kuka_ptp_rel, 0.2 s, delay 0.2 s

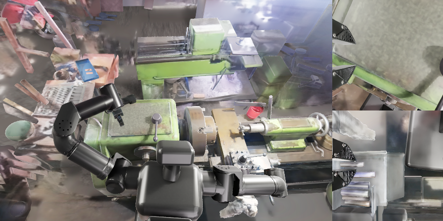R joints -39 -79 107 -102 4 18 19, 138 -441 -332, 0 1 -100, 99 14 0, 14. L joints 21 129 30 -117 77 67 -41, 386 337 117, 0 0 -100, -84 -55 0, 39. Camera -200 23 1154, 56 2 -83, 7 -100 2

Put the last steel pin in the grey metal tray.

R: PTP_REL {A1 -0.90, A2 -4.11, A3 -0.81, A4 -9.23, A5 -0.80, A6 6.56, A7 0.07}
R: GRIP(19.6)
L: GRIP(40.2)
